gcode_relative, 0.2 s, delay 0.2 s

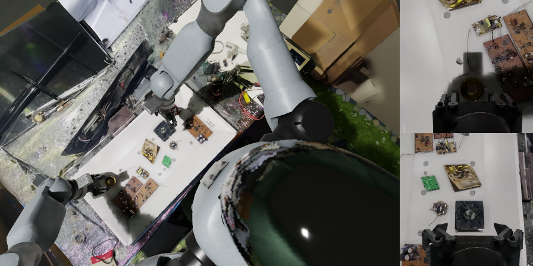R 402 -68 115, 2 26 -97, 100 -9 0, 92. L 438 309 30, -9 -24 -97, -94 35 0, 46. Camera 101 35 1076, 14 -17 -97, -78 -63 0

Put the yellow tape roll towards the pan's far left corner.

T1 G91 G1 X0.0 Y0.0 Z0.0 A0.0 B0.0 C0.0 S92.2
T2 G91 G1 X-0.6 Y-0.3 Z-2.1 A0.0 B0.0 C0.0 S38.4
